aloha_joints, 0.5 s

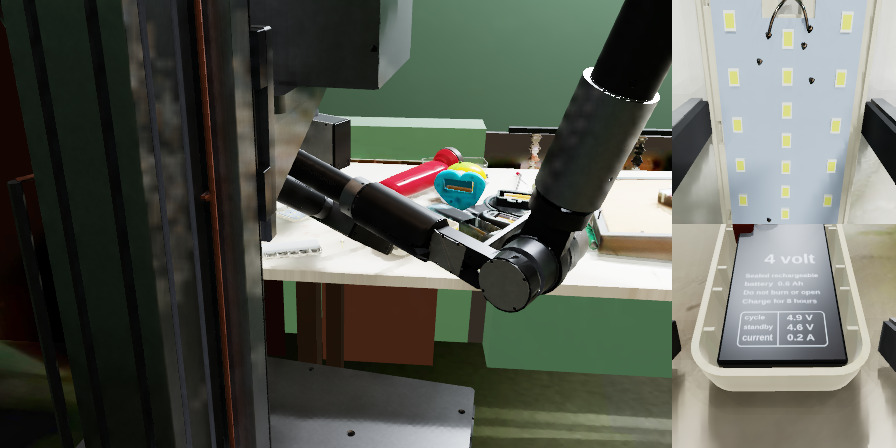R joints 101 -104 -151 -84 -55 105 87, 307 -100 18, 65 -52 -55, -62 -78 -1, 75. L joints -112 -101 145 -85 -13 106 -35, 450 77 14, 0 -1 -100, -40 -92 0, 55. Camera -631 -250 446, 89 23 -39, 25 -97 0
[-1.963, -1.765, 2.528, -1.488, -0.223, 1.855, -0.604, 0.67, 1.769, -1.818, -2.631, -1.461, -0.956, 1.839, 1.511, 0.91]

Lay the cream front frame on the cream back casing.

[-1.991, -1.756, 2.545, -1.517, -0.259, 1.894, -0.591, 0.54, 1.739, -1.830, -2.612, -1.462, -0.989, 1.802, 1.486, 0.54]
